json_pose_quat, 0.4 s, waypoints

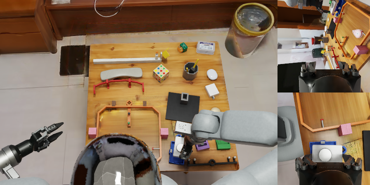R 286 -209 73, 3 16 -99, 98 -18 0, 86. L 307 258 244, 61 -73 -31, -20 23 -95, 66. Camera -64 -32 1318, 44 0 -90, 0 -100 0
{"right": {"position": [0.286, -0.209, 0.073], "rotation": [0.052, -0.765, -0.638, -0.066], "gripper": 0.086}, "left": {"position": [0.307, 0.258, 0.244], "rotation": [0.199, -0.274, 0.760, -0.555], "gripper": 0.066}}

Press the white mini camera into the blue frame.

{"right": {"position": [0.278, -0.201, 0.069], "rotation": [0.047, -0.756, -0.650, -0.058], "gripper": 0.046}, "left": {"position": [0.307, 0.260, 0.244], "rotation": [0.199, -0.273, 0.760, -0.555], "gripper": 0.067}}
